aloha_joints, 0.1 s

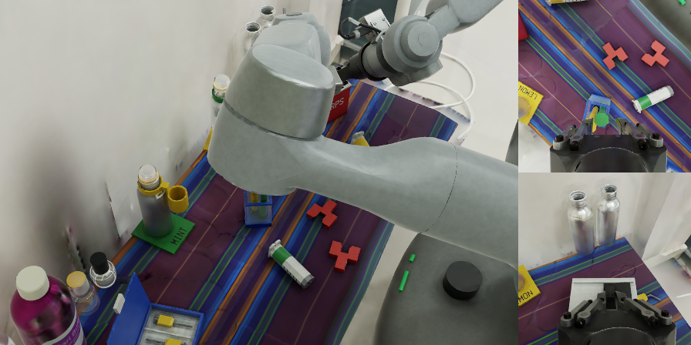R joints 6 31 -66 118 117 11 76, 484 -290 101, 58 -28 -76, -44 -90 0, 12. L joints -49 -73 95 -96 -25 25 56, 457 18 153, 12 0 -99, -71 70 -8, 35. Camera 141 676 1068, 29 -55 -78, -89 -46 0
[-0.859, -1.268, 1.658, -1.683, -0.431, 0.442, 0.975, 0.36, 0.111, 0.535, -1.153, 2.058, 2.036, 0.187, 1.319, 0.12]

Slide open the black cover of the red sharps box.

[-0.859, -1.268, 1.658, -1.683, -0.431, 0.442, 0.975, 0.37, 0.115, 0.568, -1.151, 2.044, 2.040, 0.193, 1.336, 0.00]
